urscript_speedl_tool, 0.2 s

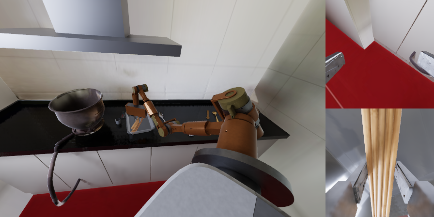R -161 634 677, 0 100 1, 97 0 -24, 29. L -747 770 35, -54 65 53, 68 -3 73, 84. Base. Head -47 38. Camera 681, 4 59 81, 100 -7 0

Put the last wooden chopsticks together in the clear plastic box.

speedl(in_tool([0.002, -0.002, 0.067, 0.00, 0.00, 0.00]), a=5) # right
rq_move(166) # right
speedl(in_tool([0.000, 0.000, 0.000, 0.00, 0.00, 0.00]), a=5) # left
rq_move(1) # left
set_base([0.000, 0.000, 0.00])
set_head([0.00, 0.00])
